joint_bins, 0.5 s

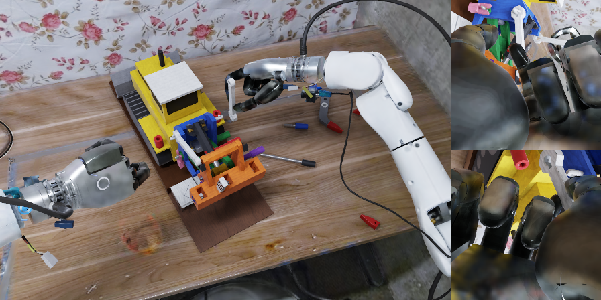R joints -33 -27 -7 -93 -22 7 56, 603 -90 239, -14 86 -50, -99 -16 0, 10, tips 54 -144 238, 54 -164 238, 48 -134 149, 70 -130 139, 78 -143 115. L joints 64 79 -7 -122 80 -37 27, 467 160 284, 66 -26 -71, 8 -91 40, 17, tips -23 143 236, -24 168 236, -7 147 143, 14 148 139, 24 161 123. Camera 64 92 893, 54 -16 -83, -29 -96 0

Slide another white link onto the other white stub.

129 134 128 128 131 121 128 0 128 128 128 128 128 128 128 128 128 128 128 128 128 128 128 119 107 125 128 138 107 125 43 128 128 128 128 128 128 128 128 128 128 128 128 128 128 128
